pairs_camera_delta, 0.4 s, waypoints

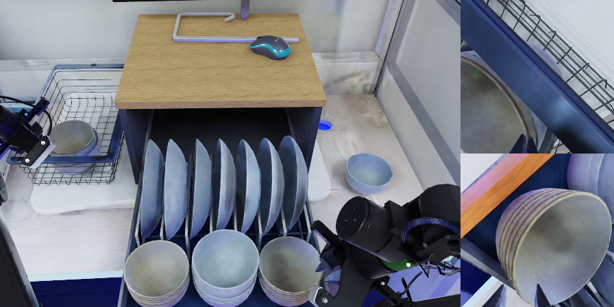R 157 196 672, -42 45 79, -72 -69 1, 22. L -415 -18 915, 36 38 85, -64 77 -7, 3. Camera 741, 1 -71 -70

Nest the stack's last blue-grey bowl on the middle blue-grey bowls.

R: position x=+42 y=-41 z=+17 rotation rx=-0.5 ry=+16.9 rz=+9.9 grip=+1 | L: position x=+6 y=-35 z=-44 rotation rx=+0.1 ry=+0.0 rz=-0.1 grip=-3
